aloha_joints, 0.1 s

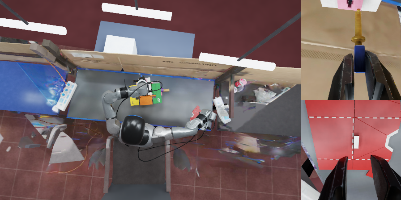R joints -66 -88 94 48 -112 -58 -54, 165 -439 64, -1 1 -100, 22 98 1, 24. L joints -126 38 -100 -3 10 8 -78, 357 30 212, 63 17 -76, -31 95 -5, 10. Camera 55 -72 1270, 15 2 -99, 15 -99 0
[-2.193, 0.668, -1.738, -0.050, 0.171, 0.142, -1.356, 0.12, -1.158, -1.530, 1.644, 0.832, -1.954, -1.017, -0.945, 0.29]

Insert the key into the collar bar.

[-2.201, 0.631, -1.760, -0.025, 0.201, 0.140, -1.342, 0.00, -1.158, -1.530, 1.644, 0.832, -1.954, -1.017, -0.945, 0.30]
